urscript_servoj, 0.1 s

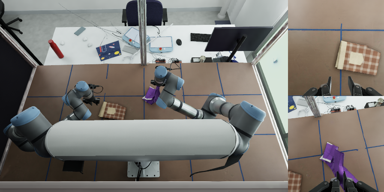R joints 44 -37 114 -126 106 67, 509 -130 366, 25 -4 -97, -17 -99 0, 12. L joints -53 -97 -122 -84 -125 -49, 424 416 218, 0 0 -100, -1 -100 0, 44. Camera -163 -26 1544, 44 1 -90, -1 -100 -2
servoj([0.7709, -0.6514, 1.9971, -2.1915, 1.8423, 1.1721]) # right
rq_move(221) # right
servoj([-0.9234, -1.6904, -2.1380, -1.4680, -2.1773, -0.8493]) # left
rq_move(126) # left

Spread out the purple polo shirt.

servoj([0.7947, -0.8553, 2.0664, -2.0819, 1.8939, 1.1736]) # right
rq_move(255) # right
rq_move(127) # left
